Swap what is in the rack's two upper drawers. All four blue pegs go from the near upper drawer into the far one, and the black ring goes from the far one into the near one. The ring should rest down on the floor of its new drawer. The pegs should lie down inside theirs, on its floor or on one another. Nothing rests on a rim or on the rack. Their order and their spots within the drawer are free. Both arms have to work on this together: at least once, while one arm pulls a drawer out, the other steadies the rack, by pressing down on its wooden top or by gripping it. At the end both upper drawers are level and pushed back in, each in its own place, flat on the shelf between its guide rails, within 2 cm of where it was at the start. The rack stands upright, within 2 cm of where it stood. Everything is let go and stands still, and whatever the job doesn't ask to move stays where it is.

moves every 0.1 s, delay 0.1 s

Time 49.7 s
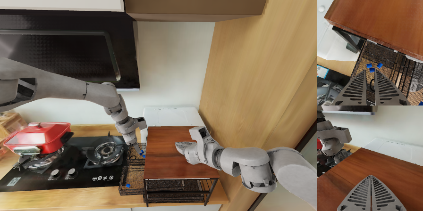C530 R524614356456553572586502551000e609596239 L474651371520597513532506405022e423512308 E500530

L490497497497524511500
L491497497498524510500e520496506
L491502497499514506500e506502503
L491509495499504502500
L493509495
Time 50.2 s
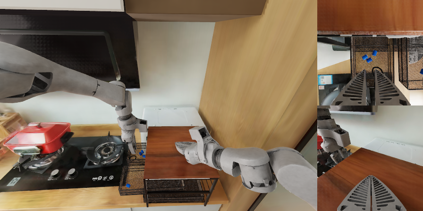C530 R524614356456553572586502551000e609596239 L468652369508599505501505400022e430510310 E500530

L497504497
hold
hold
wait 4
L500501500500500500540
L500501500500500500540
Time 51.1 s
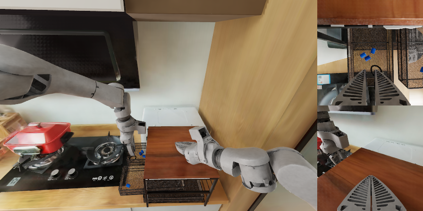C530 R524614356456553572586502551000e609596239 L467653368509600505501505400040e429511310 E500530

L500501501500500500531
L500501501500500500513
L500500501500500500506
hold
hold
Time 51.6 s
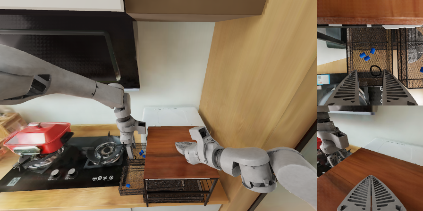C530 R524614356456553572586502551000e609596239 L467653368508600505501505400070e429511310 E500530

hold
L500507499
L500513498
L500516498
L500516500
L500510500
L500504500
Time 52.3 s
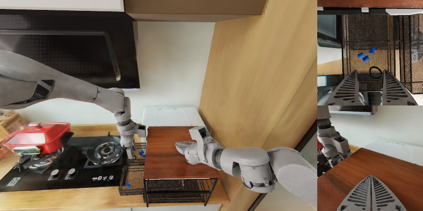C530 R524614356456553572586502551000e609596239 L467659367509600505501505400070e430514311 E500530

hold
hold
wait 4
L500501500500500501460
L500501500500500501460
L500501500500500500460
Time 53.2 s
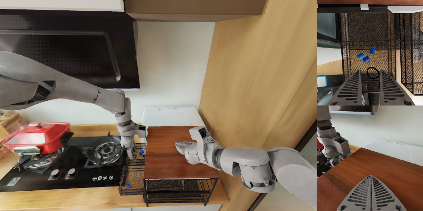C530 R524614356456553572586502551000e609596239 L467659368508600505501505400031e430514311 E500530

L499500500500500500469
L499500500500500500470
L500500501500500500470
L501484501
L502468500
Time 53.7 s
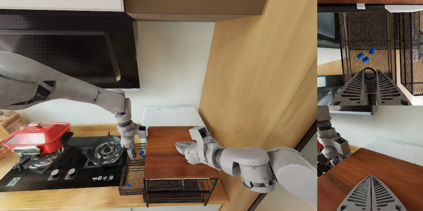C530 R524614356456553572586502551000e609596239 L467657367508600505500505400031e429512310 E500530

L507458486500497500490
L512455472500495500490
L513472456500494500490
L514490445500492500490e471498487
L513502438499492500490e471511491
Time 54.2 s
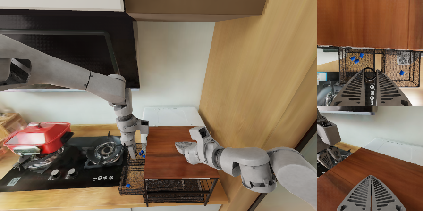C530 R524614356456553572586502551000e609596239 L474642352508599507509506401031e423504305 E500530

L509509433498492501490
L506527452499494501490
L502545472499497501490
L502542484
L503531491e509513508
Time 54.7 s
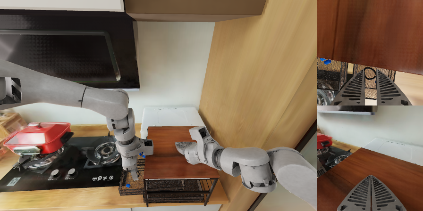C530 R524614356456553572586502551000e609596239 L477655332506600507518506402031e417512305 E500530

L502516498e507503505
L504503502
L503499502
R500502499 L502499501
R500502499 L502499501
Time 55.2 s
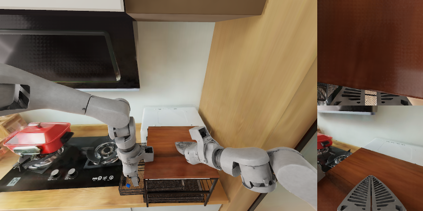C530 R524614356456553572586502551000e609596239 L477659332506600507518505402031e418515306 E500530

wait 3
R500501500
L501501500500500499514
L501501500500500499511
L499488499500500500510
L499475499e499479495
L493476497499510498500e487475487
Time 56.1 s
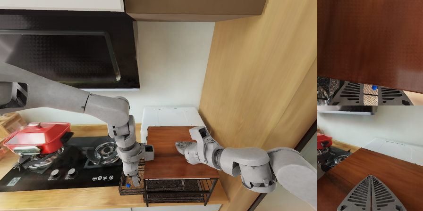C530 R524614356456553572586502551000e609596239 L478654331507600506518505402039e416512304 E500530

L488483498500521495500
L485490495500523493500
L485494494500522492500
L488503494501512495500
R500501499 L492510494501503498500
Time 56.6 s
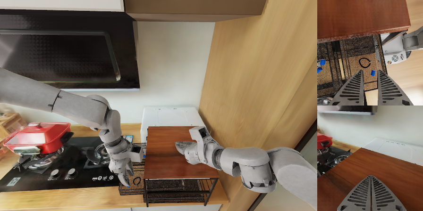C530 R524614356456553572586502551000e609596239 L470651328517599502484504401039e408505297 E500530

R500500499 L496509496
L499504498
hold
hold
hold
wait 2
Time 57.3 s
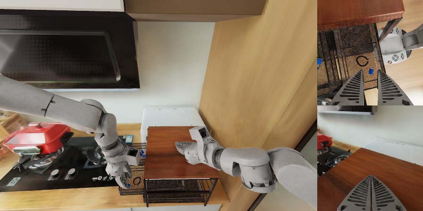C530 R524614356456553572586502551000e609596239 L469653327517599502484505401039e406506295 E500530

hold
hold
L500501500500500500484
L500501500500500500484
L500501500500500500493
hold
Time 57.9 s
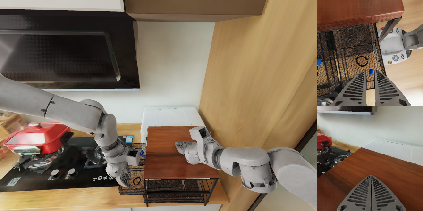C530 R524614356456553572586502551000e609596239 L469654326517598502484505401022e406507295 E500530

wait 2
L499505500500505500500
L498510498500510500500
L499513498500507500500
L501515499
L500511500
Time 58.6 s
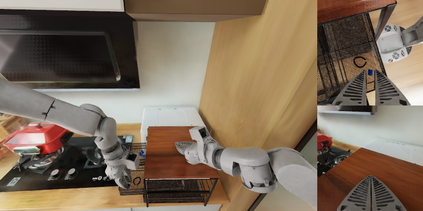C530 R524614356456553572586502551000e609596239 L468658326517598501475506403022e406508296 E500530

L500504500
hold
hold
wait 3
L500501501500500500477
L500500501499500500477
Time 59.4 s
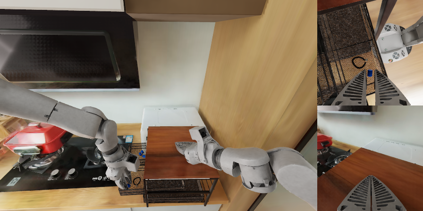C530 R524614356456553572586502551000e609596239 L468659326517598501475506403006e407509297 E500530

L500500501499500500494
L501500499500500500492
R500500500 L500484498500500500492
L499468499500500500492
L499459517500495500492
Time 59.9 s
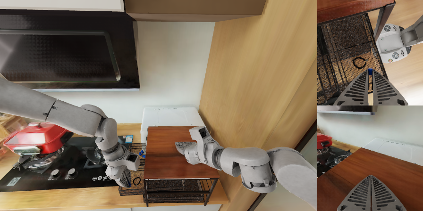C530 R524614356456553572586502551000e609596239 L468654325517598501474505404009e407507296 E500530

L498458533500491500492
L497474553500487500492
L497491562500484500492
L496502557499486501492e518516521
L497504550498489501492e519518521
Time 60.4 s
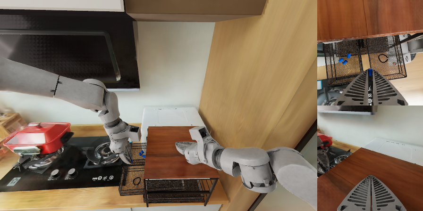C530 R524614356456553572586502551000e609596239 L469641351518598505496506400009e411503298 E500530

L496513539498493501492
L498518532
L501527518
L501535509
L501533503
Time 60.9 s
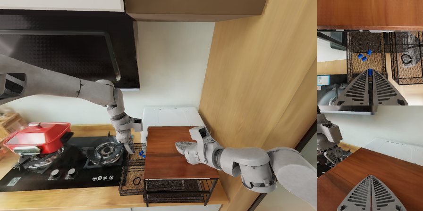C530 R524614356456553572586502551000e609596239 L467651365517598505502505400009e419511306 E500530

L501528501
L501516500
L501506500
L501501502
L501500503
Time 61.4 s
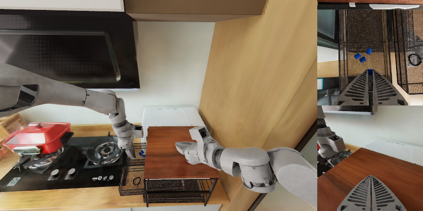C530 R524614356456553572586502551000e609596239 L468658365517598504502504400009e421517308 E500530

L500500503
Le497504500
hold
L498502496
L499501498
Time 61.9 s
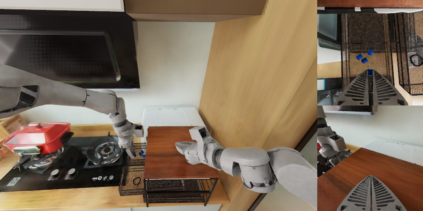C530 R524614356456553572586502551000e609596239 L468658365517598505501505400009e420517308 E500530

hold
hold
hold
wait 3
L500501500500500500514
L500501500500500500511
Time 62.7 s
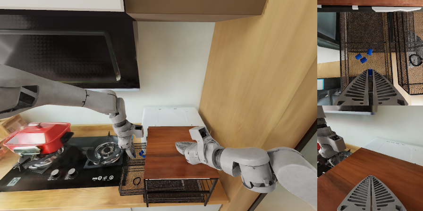C530 R524614356456553572586502551000e609596239 L468658365517598505502505400010e420516307 E500530

L500488500500501500509
L500475500
L493462496
L486457489
L475472479501501494500
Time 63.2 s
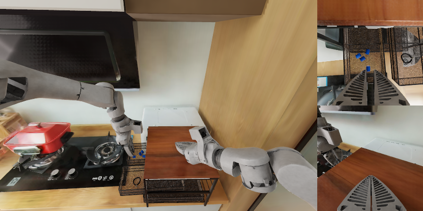C530 R524614356456553572586502551000e609596239 L466645362517598504501504400018e413512302 E500530

L468488472501503489500
L473496474500503487500
L482496482501502487500e461516464
L491498491501501493500e478512479
L498501495
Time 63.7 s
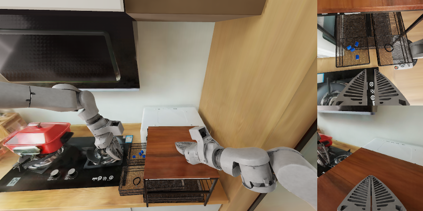C530 R524614356456553572586502551000e609596239 L453642351533594504497506400018e396511287 E500530

L502500499
hold
hold
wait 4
L501508500499500500540
L501515500499500500540
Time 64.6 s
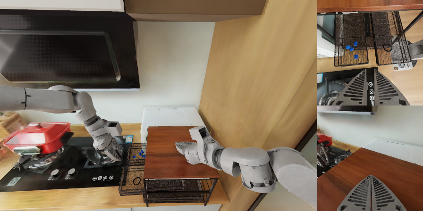C530 R524614356456553572586502551000e609596239 L454643351533594504496505400037e395513286 E500530

L501518501500499500540
L501518501500499499540
R499500500 L502518500500499499540
R499501500 L502518500500499500536
R500500500 L507514500499499500521
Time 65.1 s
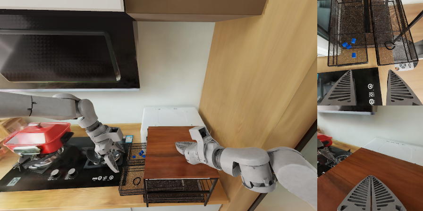C530 R524614356456553572586502551000e609596239 L454651351534594504497506400111e396516289 E500530

L511510501499499500508
R500501500 L514505502
L514502501500499499500
L525501501500498497500e503506505
L534501501500498496500
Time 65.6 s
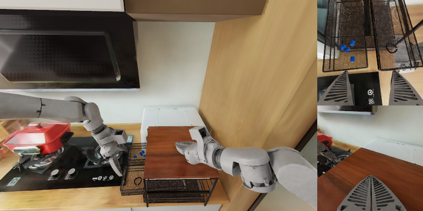C530 R524614356456553572586502551000e609596239 L462653352536593505499506400118e399518292 E500530

R499500500 L538504497499498496500
L539503498499497496500
L538502499499497496500
L536502499500498496500
L527502499e506509507
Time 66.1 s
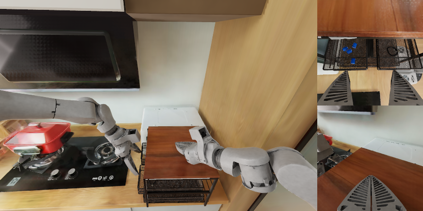C530 R524614356456553572586502551000e609596239 L482653352543590507504506400118e403520296 E500530

R500501500 L520503498e505508506
L509505497
L503503498
L501501499
hold
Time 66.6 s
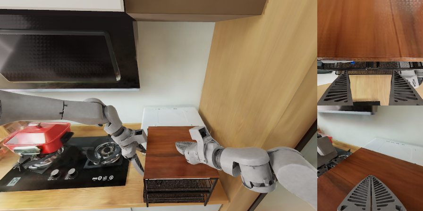C530 R524614356456553572586502551000e609596240 L486653352543590507504506400118e403522296 E500530

R499492498499500500540 L488497499499499499500
R499484496499500499540 L475493499
R498473495500499499540 L467476502500500496500
R500465497502500500540e511489523 L468460503501501493500
R500469499502500500535e519482519 L474462504501501493500
R502475502502500500518 L481471504501500494500
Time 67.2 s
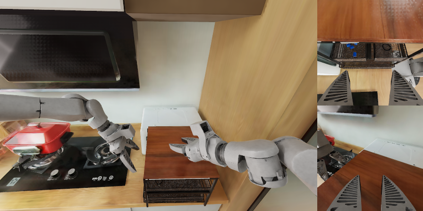C530 R524606352456556570586503552074e610595246 L475641350551586505503504400118e395519288 E500530

R502483504502501500505 L489485504
R500491503e506494505 L494495504
R498495501e505495502 L497499502
R499496501 L498499502
R498496501 L498500502
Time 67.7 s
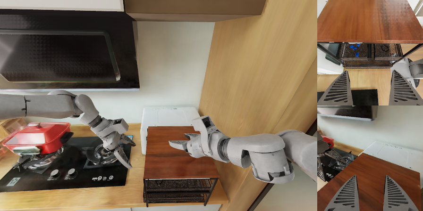C530 R525602353457555571586501551078e613591249 L472637351553585505503504400118e392518284 E500530

R498496501
R498497501
R499498501
hold
hold
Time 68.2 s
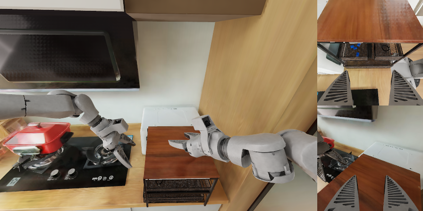C530 R524601353457555572586502551078e613591250 L472637351553585506503505400118e392518284 E500530

hold
hold
hold
hold
hold
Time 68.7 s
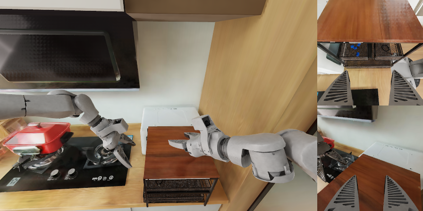C530 R524601353457555572586502551078e613591250 L472637351553585506503505400118e392518284 E500530

hold
hold
hold
hold
hold
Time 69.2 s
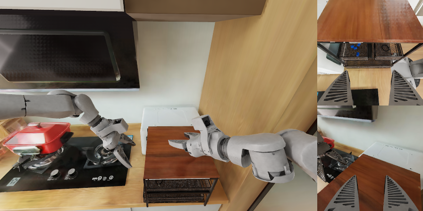C530 R524601353457555572586502551078e613591250 L472637351553585506503505400118e392518284 E500530

hold
hold
hold
hold
hold
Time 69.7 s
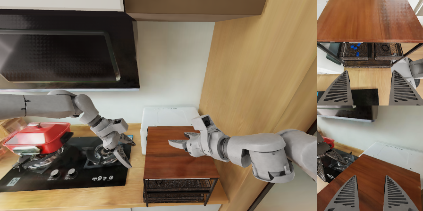C530 R524601353457555572586502551078e613591250 L472637351553585506503505400118e392518284 E500530

done
